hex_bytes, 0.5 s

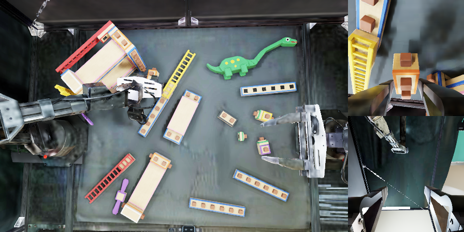R 167 501 -2, -98 -20 -1, 1 0 -100, 60. L -126 807 218, 22 87 45, -97 16 18, 31. Camera 862, -6 99 10, 100 6 0

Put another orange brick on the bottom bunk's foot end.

8008008008008008000007386957478918454F6FFF
